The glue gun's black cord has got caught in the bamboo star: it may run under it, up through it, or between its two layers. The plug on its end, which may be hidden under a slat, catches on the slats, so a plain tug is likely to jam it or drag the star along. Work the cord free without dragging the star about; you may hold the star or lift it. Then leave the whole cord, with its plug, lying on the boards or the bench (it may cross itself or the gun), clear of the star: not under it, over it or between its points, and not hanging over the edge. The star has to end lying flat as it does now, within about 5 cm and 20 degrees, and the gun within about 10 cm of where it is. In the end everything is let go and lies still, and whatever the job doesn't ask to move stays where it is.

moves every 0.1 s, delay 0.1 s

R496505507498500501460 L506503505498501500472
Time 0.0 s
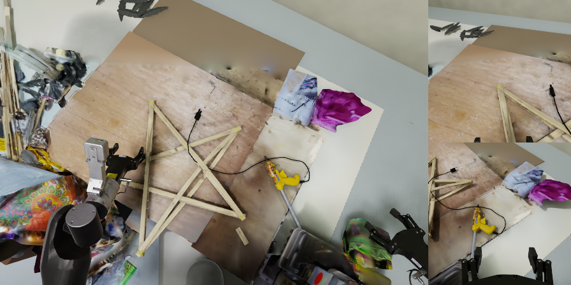C576 R599652238467559573592502540069e595624118 L435681287510559580599501486069e407669167

R492510515497500501460 L513507509497502499472
R481518527495499502471 L518507513496502498482
R473524535493499503490 L519509514495502499500e501500526
R462525540493499503500e531515542 L520507516496503499500e498498527
R457526543494499503500e529517547 L518508516496503500500
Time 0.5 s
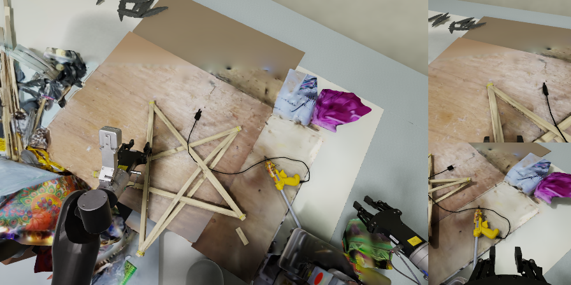C576 R590663252466566567592510537028e604626130 L443686293514565574598498482042e409670176

R450523542496498502500 L519508515496503499500
R448522539497499501500 L521508514496503498500e503497525
R446519534498498500500 L520509514495503498500e500495526
R447518529499497499500e522488553 L518508516495503500500
R456513522500497498500e520479548 L518508516496502500500
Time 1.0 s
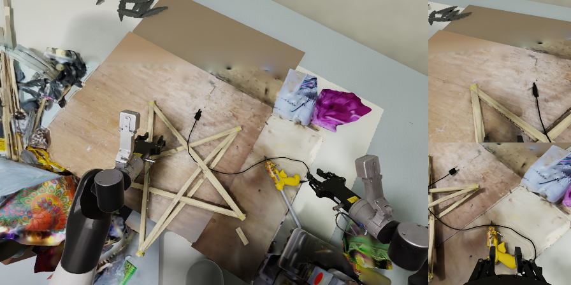C576 R564675271464568564592514536028e616629154 L453691300519572567597495478042e410668188

R465513515499496497500 L521508515496502498500
R472509512500496497500 L520509514495503498500e499490526
R479507509500497496500 L520508514495503499500e495487528
R484505507500497497500 L515507517496502501500
R489502507501497497500 L519508516496503499500
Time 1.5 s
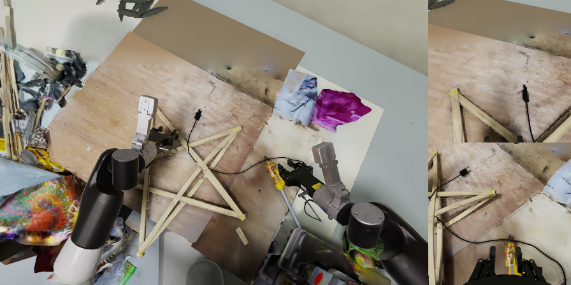C576 R550681275464571560590512541028e621620173 L462696307523577560596491474042e413664201

R488499509502498498500 L521508515495503498500
R485500507 L519508515495503499500e502484527
R476505508501496499500 L521507514496503499500e499481528
R468510509500492497500 L515508516496502501500
R457513508500487495500 L517509515496502500500
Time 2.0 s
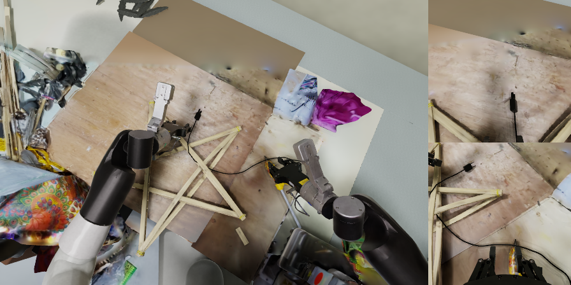C576 R541685278464574557588506548028e617632180 L472701314528581551595486471042e416658213

R453515506500483494500 L520508515496503499500
R456517501498479493500 L517506513496503499500e506481523
R463518499497477491500 L513503511497502499500e503481520
R473518497496475490500 L504501507
R478517494495474490500e492481542 L501500503
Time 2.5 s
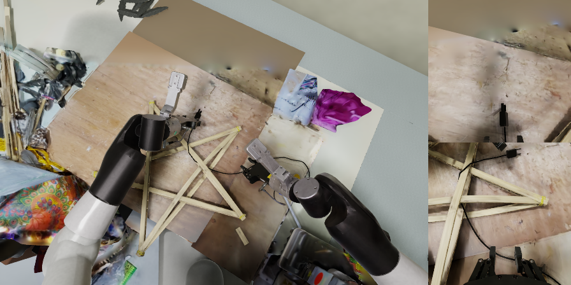C576 R522696276457582537562498578028e608641197 L479704320531584545593483468042e419651222

R487517494495475489500
R490515494495475490500
R494512495496479492500 Le493492505
R496510496497483493500 Le491490505
R498507497497488495500 L495500502
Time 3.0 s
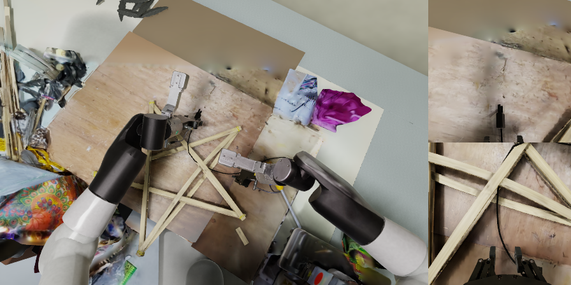C576 R518705271461591511525499597028e603633213 L480704320531583545593482468042e419649223

R498505498498491496500
R499502500499496498500 L502501498
hold
hold
hold
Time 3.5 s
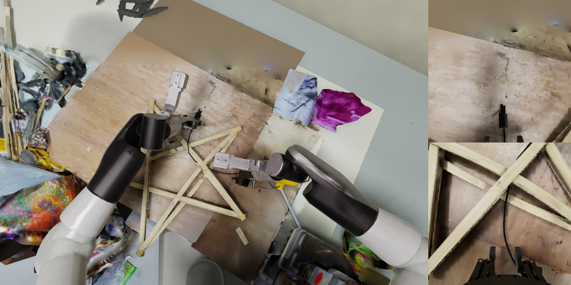C576 R517706271463593507518500598028e601631217 L480704319532584545593482468042e418648224

hold
hold
hold
hold
R494507502500497500500 L503506504500500501490
R489513503501494500500 L507512508500500501490
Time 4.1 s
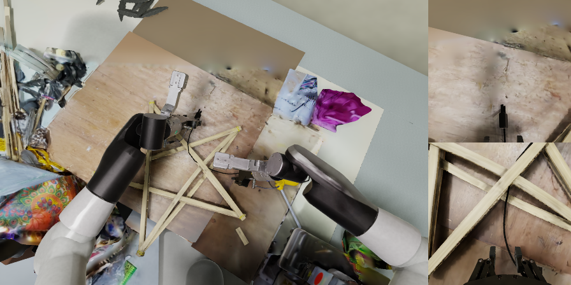C576 R516707272463593506517500599028e600631218 L480705320531584545593483468038e419648225

R488518502500494500500 L510516508500500500494
R491520501500496500500 L510517509
R494519501 L508516508
R497518500 L507514507
R499511500 L505513506
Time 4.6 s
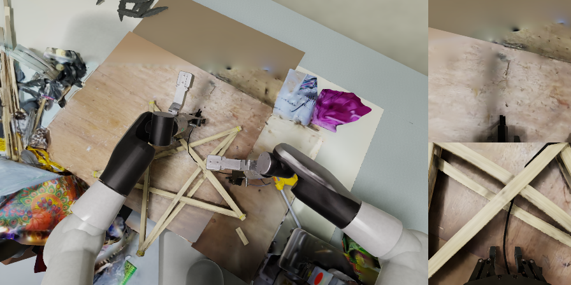C576 R512716272463593504511500599028e596634220 L484713325531583546593483468032e424646228

R500505499 L505512505e509493507
L503506503e505494505
hold
hold
hold
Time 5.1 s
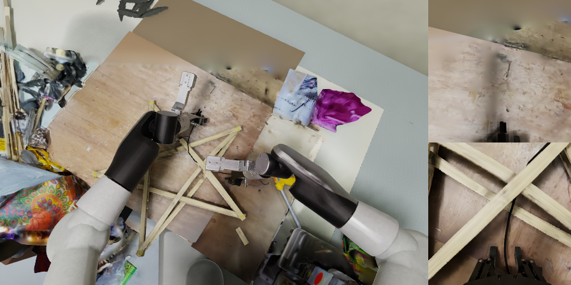C576 R512717272463593504511500599028e595635220 L485716326531584546593483468032e427644230

R500502500
R500503500
R500504500
R500504500
R500504500
R501504500
R500500500
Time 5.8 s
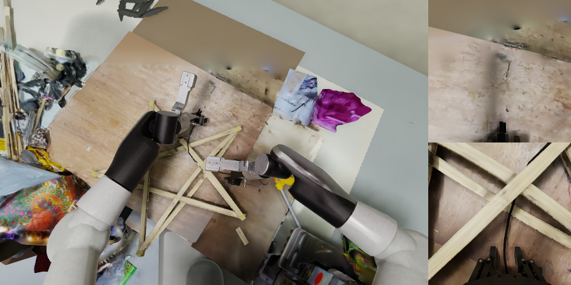C576 R512718273462592504510499599028e595635220 L485716326531584546593483468032e427644230

hold
hold
hold
R500502500500500500492 L500500500500500500467
R500503500500500500492 L500500500500500500467
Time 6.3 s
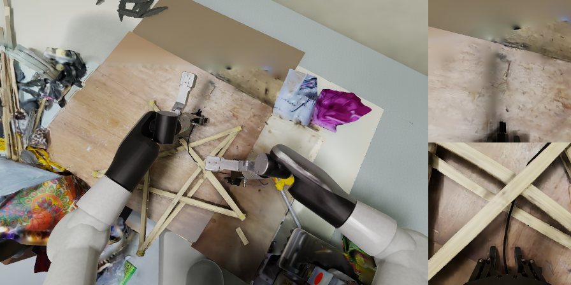C576 R512718272463593504510500599025e595635221 L485716326531584545593483468020e427644230

R500503500500500500486 L500500500500500500480
R501504500500500500490 L500500500500500500484
R502504501500500500491 L500500500500500500484
R502503501500500500495 L500500500500500500484
R502503500500500500489
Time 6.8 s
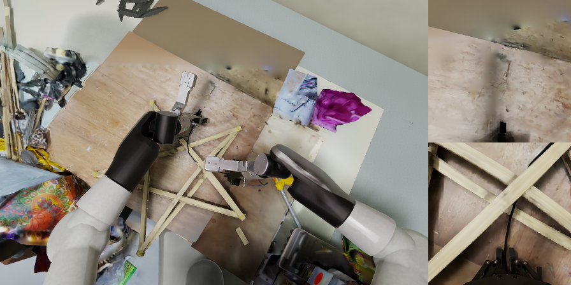C576 R511718272462592504510500600007e595636221 L485716326531584545593483468016e427644230

R502502500500501499492
R502501501
R502501501
hold
hold
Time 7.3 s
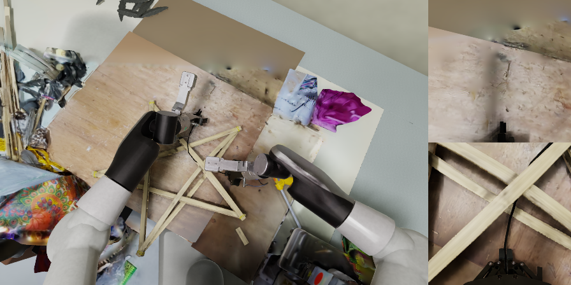C576 R511719272462593504510500599002e595636220 L485716326531584545593483468016e426644229

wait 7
R504495501 L498491497
R507488502501501499498 L495482494
R507482502502502499498 L490475492500498499490
R505479503 L487473489500497499490
R506479503502502500498 L480481484500492499490
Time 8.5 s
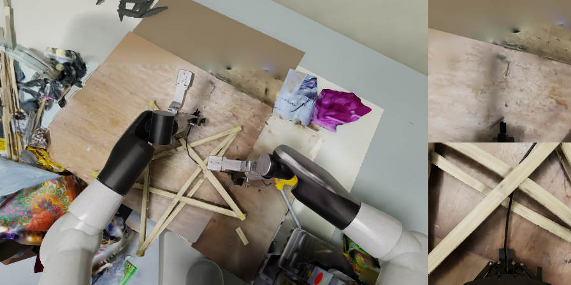C576 R515714273464593506513498599002e597633219 L482707323530584546594483470016e421647226

R506479503 L474490480500486499490
R506479503502502500498 L471497475499484499490
R506479503 L472498475499484499490e481518473
R506479503502502500498 L472499474499483498490e482515474
R506479503 L471499474500484499490
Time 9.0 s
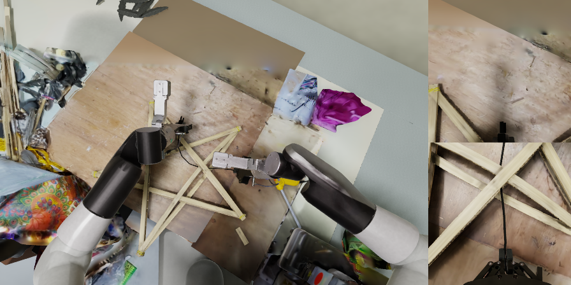C576 R519705274466594510517496599002e601630218 L468703311517584552598482498016e413656213

R506479503502502499498 L477501469500485499490
R506479503 L481502465499485498490
R504480503502501500498 L487503460499487497490
R505483503 L489503457500488498490
R502489501 L491504456500489498490
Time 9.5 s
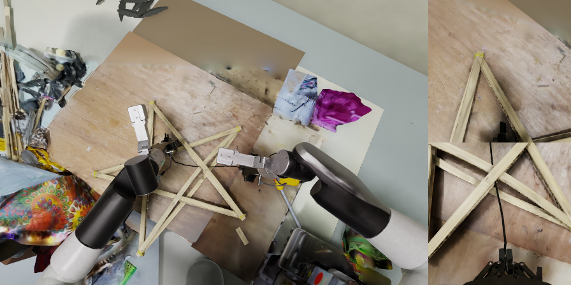C576 R522697275468594513519493598002e603626217 L459703293505584555595479523016e408663198

R500494501 L492505456500489498490
R498497500 L493509465500491498490
R499497500 L496513473500494498490
R499497500 L496519483500497500490
R499497500 L498524488
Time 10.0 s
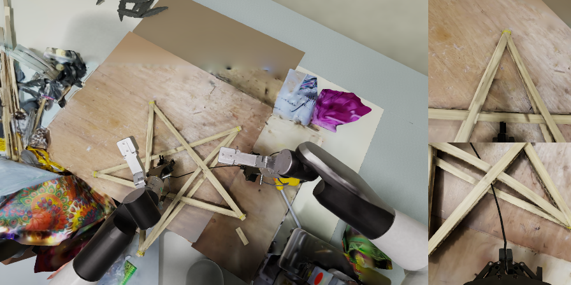C576 R522696275468594513519493598002e604625217 L456708278501583556590475535016e405667184

R499498500 L498523492
L498519494
L498510497
L498504498
L498501499
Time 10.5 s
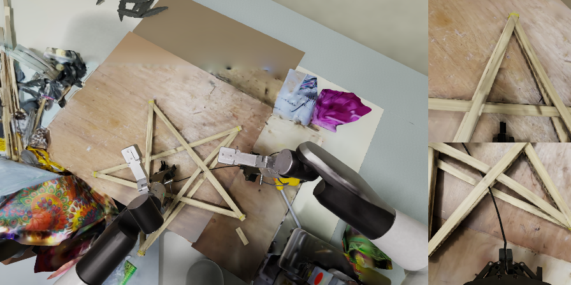C576 R522695275468594513519493598002e604625217 L457715276501583556590476535016e404667181

L498501499
L498501499
hold
hold
hold
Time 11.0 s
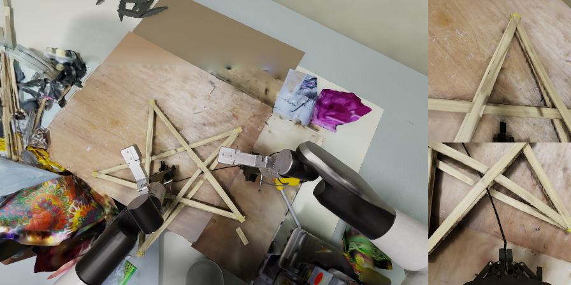C576 R522695275467594513519493598002e604625217 L456715276500583556590476535016e404667181

hold
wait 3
L505501500
L509501499
L512501499
L512500499
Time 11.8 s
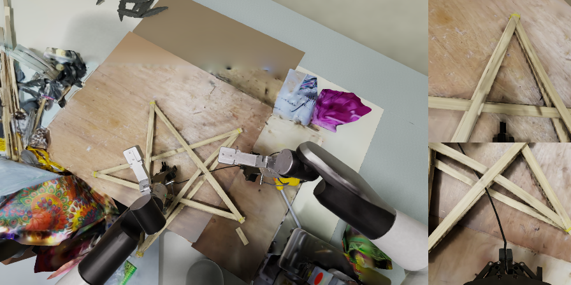C576 R522695275467594513519493598002e604625217 L458716276499583556590477536016e405668181

L508500500500500499519
L505499501500500499519
L503499501500500499515
L503499501
L503499500
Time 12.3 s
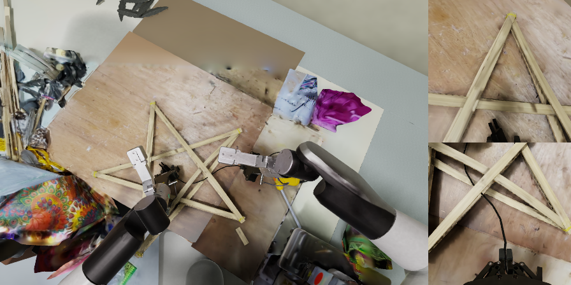C576 R522695275467594513519493598002e604625217 L460716275499583555590477536033e407668182

L503500500
L502500500
L501491496500500499508
L501483492500500500508
L495477489500503502505
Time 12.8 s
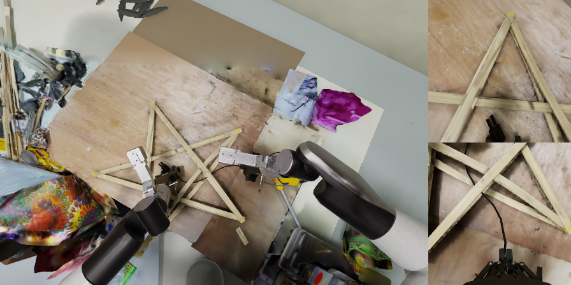C576 R522695275467594513519493598002e604625216 L460712274500583555590476536040e405668181

L492476486500505503500
R504496500500501499498 L481485490500509506500e481491492
R509492501501502499498 L475495494499513508500e474486493
R511489502 L469500496499514510500
R512489503501502500498e508488495 L469500496500515510500
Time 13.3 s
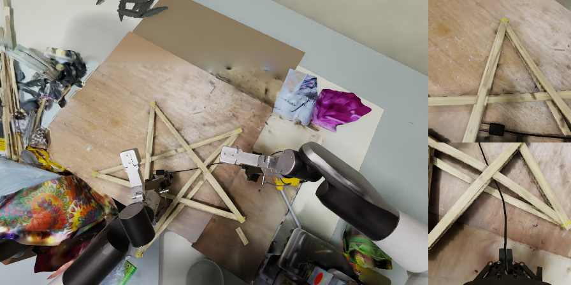C576 R525693276469594514521492597002e605624216 L452707269501584554597487519041e397663179

R512488503502502500498e507488495 L471501496500514510500
R513488503502502499498 L473502497499512509500
R512489502 L482506501499508506500
R512489502501502499498 L488509506500504504500
R512488503 L494515508500502502500
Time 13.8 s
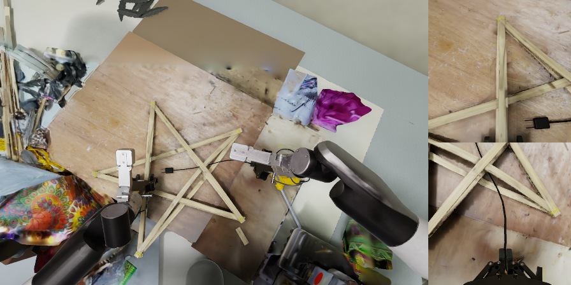C576 R530688277470594517524490597002e609619213 L441709269501585553600499501041e387655178

R512488503502502499498 L497518510
R512488503 L499516509
R512488503502502500498 L500513509
R512488503 L500507505500501500460
R512488502501502499498 L501502502500501500460
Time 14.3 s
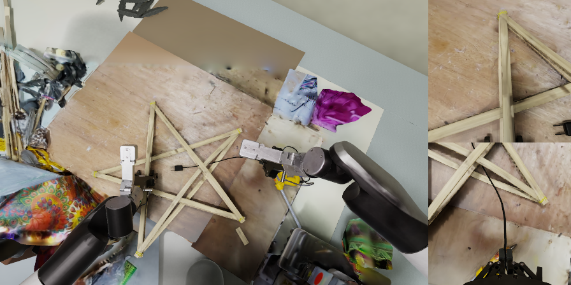C576 R536682278471594520527487596002e611616210 L441716273501585553600499499027e388656180

R512488502 L499500500500500501472
R511488502502502499498 L499500500500500501479
R512489503 L500500500500500500479
R512488503 L500500500500500500479
R512488502
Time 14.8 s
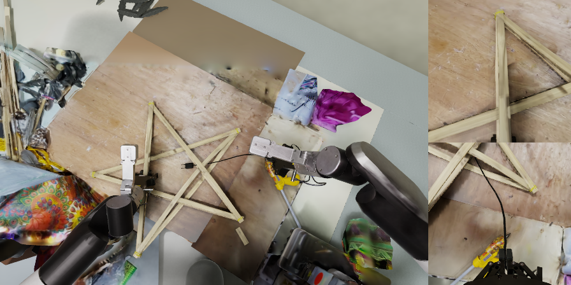C576 R542676279473594523529485595002e614614206 L440716273500585553600500499021e388656180

R512489502501502500498
R512489502
R511488501
R511488502
R512489502
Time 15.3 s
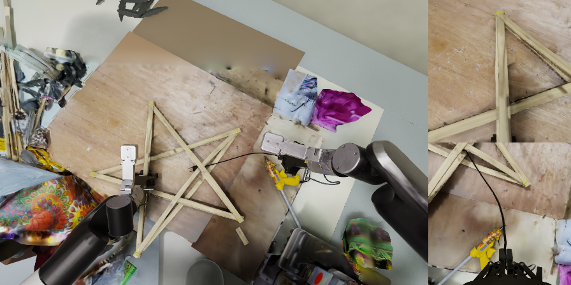C576 R547671279474594524530485594002e615611203 L440716273500585553600500499021e388656180

R514491502
R516493502
R519495501
R520496501
R519497501
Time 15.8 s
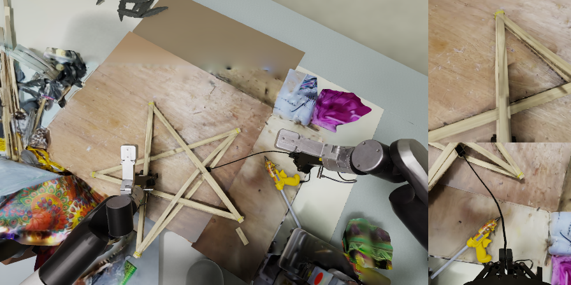C576 R555667280474593524530484594002e617609200 L440716273500585553600500499021e388656180

R516497501
R510499501
R504500500
hold
hold
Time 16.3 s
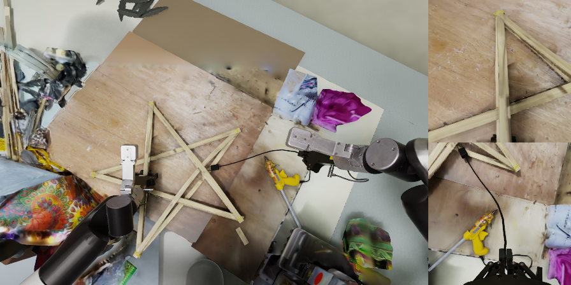C576 R559666281474593524530484594002e618609198 L440716273500585553600500499021e388656180

hold
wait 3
R501496510501500500498
R501491519502500500498
R501485532504500500498
R501481541505500500498
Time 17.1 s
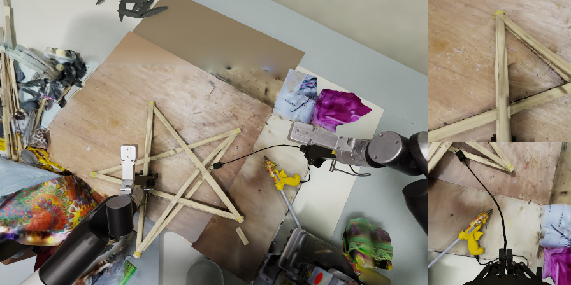C576 R560664287474593526530482593002e616608202 L440716273500585553600500499021e388656180

R501479545506501500498
R501478544506501500498
R508480540506501500498
R515482538506501500498
R531485533506502500498
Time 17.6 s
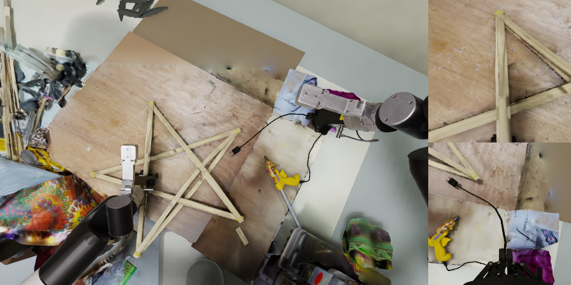C576 R565654308475590536532472591002e612607211 L440716273500585553600500499021e388656180

R543487529506502501498
R553496517505505501498
R558504506503507500498
R560514493501510500498
R560521485500512499498
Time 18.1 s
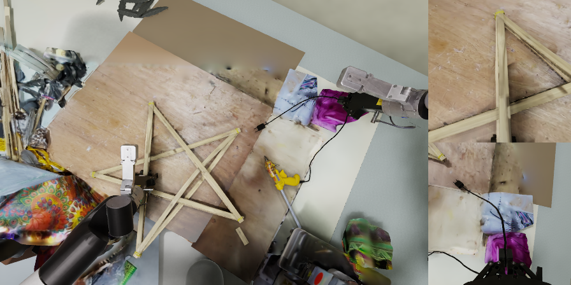C576 R590654315478587544540466585002e613607207 L440716273500585553600500499021e388656180

R558525479500512499498
R554527478500512500498
R551530474499513500498
R547533470498514500498
R541536466497515500498
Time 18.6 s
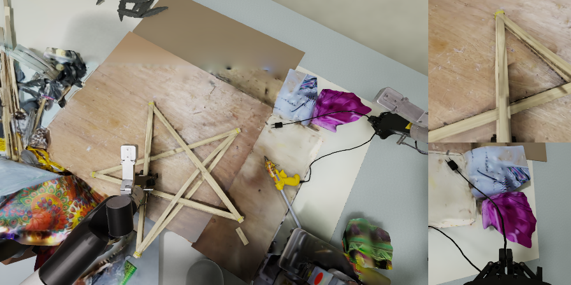C576 R617667304489587548558466574002e619608193 L440716273500585553600500499021e388656180

R538538463497515500498
R536539462497515500498
R536540460497516500498
R534540460497516501498
R535540460496516501498
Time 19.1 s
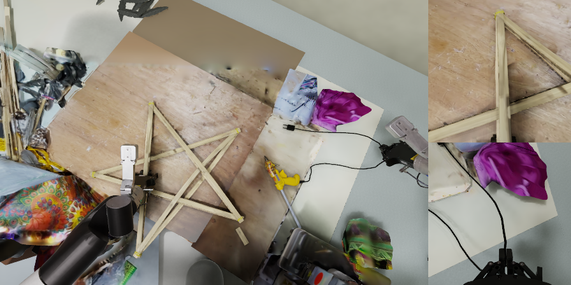C576 R635686286501589546577470556002e622607180 L440716273500585553600500499021e388656180

R534538462497515500498
R533536464497514500498
R529533471497511500498
R526530480498507499498
R522530488499504499498
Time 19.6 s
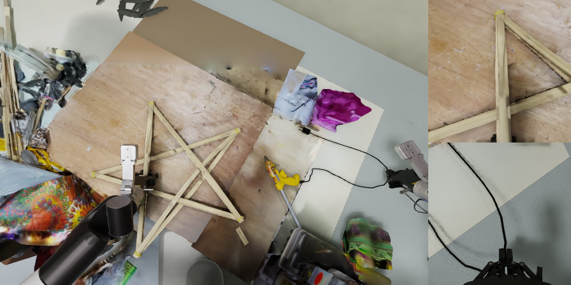C576 R650703271510590542588472539002e623607177 L440716273500585553600500499021e388656180

R520531492
R519532495
R519532496
R514526497
R510520497
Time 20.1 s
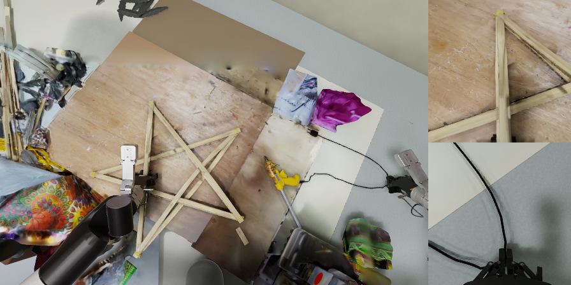C576 R660717269511590542588472538002e622611183 L440716273500585553600500499021e388656180

R505511499e498511503
R501505499e499508499
R500504498
R500503497
hold
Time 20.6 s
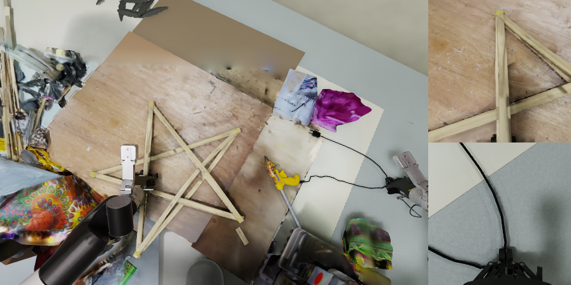C576 R661720268511590541588472538002e621614184 L440716273500585553600500499021e388656180

hold
hold
R499500501500501500524 L500500500500500500521
R499500501500501500524 L500500500500500500521
R500500501500500500518 L500500500500500500518
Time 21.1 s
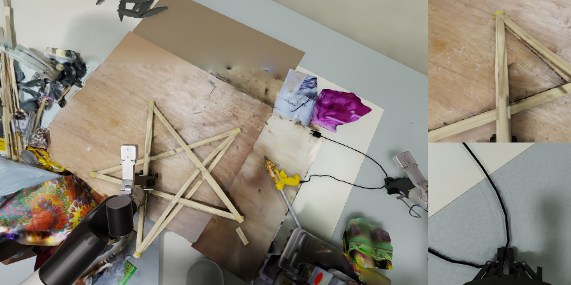C576 R662719269512590542588471537021e621614184 L440716273500585553600500499037e388656180

R497503499500499501505
R496504499
R496504498
R496504498
R496504498
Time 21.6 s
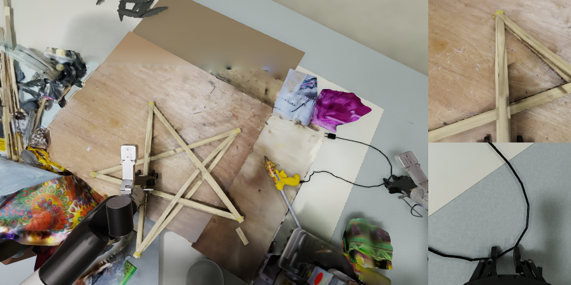C576 R662719269512590542588471537024e621613183 L440716273500585553600500499041e388656180

R496504498
R495497495 L500493496
R495490492 L500486492
R497477487 L499477487
R499467485 L499471482
R499466487 L499471483
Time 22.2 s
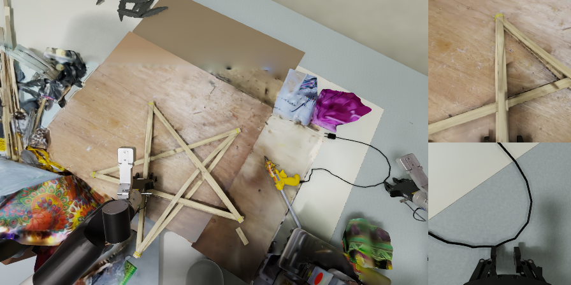C576 R659711264511590541588472538025e622609179 L441708268501585552600500500041e386654178

R499470488 L499475485
R499479491 L499482489
R500484493 L499487492
R499492497 L499493496
R501496499 L499498499
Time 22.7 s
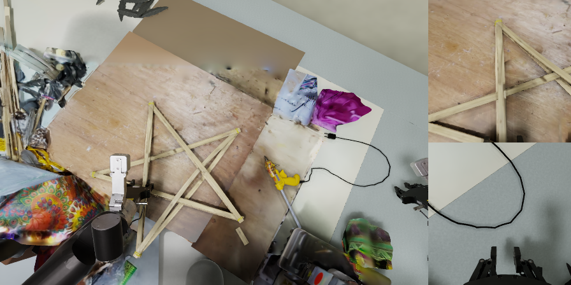C576 R659702260511590542588472538025e623601171 L441699262501585552600500499041e383651176

hold
hold
hold
hold
hold
